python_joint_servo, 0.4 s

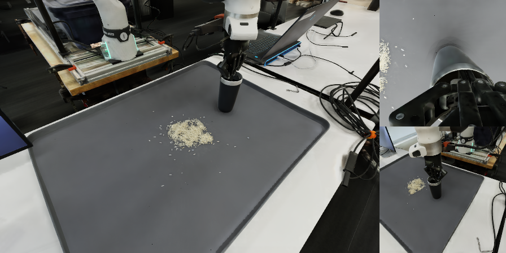R joints 3 23 8 -115 -2 138 10, 591 119 117, -2 3 -100, -5 100 3, 3. Camera 921 -353 463, -52 46 -72, 65 76 2
arm.servo_j([0.058, 0.400, 0.133, -2.013, -0.032, 2.412, 0.168])
arm.gripper.move(0.003)

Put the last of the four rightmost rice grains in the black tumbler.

arm.servo_j([0.069, 0.384, 0.119, -2.004, -0.076, 2.398, 0.219])
arm.gripper.move(0.000)
